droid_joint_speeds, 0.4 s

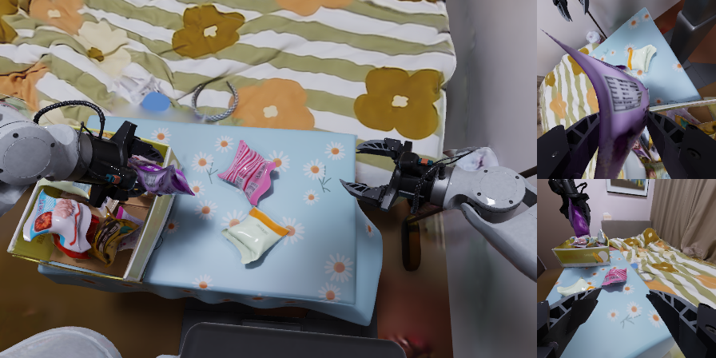R joints -62 -21 30 -97 51 -12 37, 396 -134 177, 32 87 -37, 94 -35 0, 77. L joints -15 7 25 -124 -7 -4 -60, 324 253 239, 22 -41 -89, -85 37 -38, 47. Camera 91 15 881, 35 3 -94, 9 -100 0

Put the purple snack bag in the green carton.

[0.00, 0.00, 0.00, 0.00, 0.00, 0.00, 0.00, 0.00, -0.11, 1.24, -0.03, 0.06, 0.68, -1.22, 0.23, 0.46]
